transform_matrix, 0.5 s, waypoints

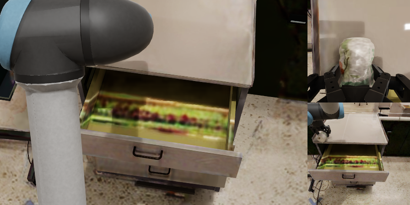R 668 240 793, 21 -1 -98, -7 -100 0, 58. Camera -247 -56 1764, 59 7 -80, 12 -99 0
matrix: 0.974 -0.073 0.212 0.668 -0.072 -0.997 -0.015 0.240 0.213 -0.001 -0.977 0.793; gripper: 0.058

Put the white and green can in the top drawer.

matrix: 0.975 -0.076 0.208 0.645 -0.074 -0.997 -0.016 0.227 0.209 0.000 -0.978 0.855; gripper: 0.018
